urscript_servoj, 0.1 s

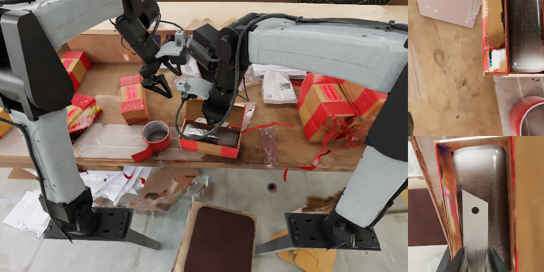R joints 48 108 93 -65 -7 -26, 252 -4 137, 3 22 -97, 96 -26 -3, 16. L joints -17 117 110 -80 30 82, 361 110 172, -10 -49 -87, -98 17 1, 97. Camera -82 1 553, 56 3 -83, 3 -100 -1
servoj([0.8308, 1.8788, 1.6208, -1.1291, -0.1282, -0.4592]) # right
rq_move(215) # right
servoj([-0.3026, 2.0451, 1.9247, -1.3898, 0.5159, 1.4241]) # left
rq_move(3) # left

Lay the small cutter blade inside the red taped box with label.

servoj([0.8333, 1.9014, 1.5718, -1.0219, -0.1447, -0.5422]) # right
rq_move(255) # right
rq_move(1) # left
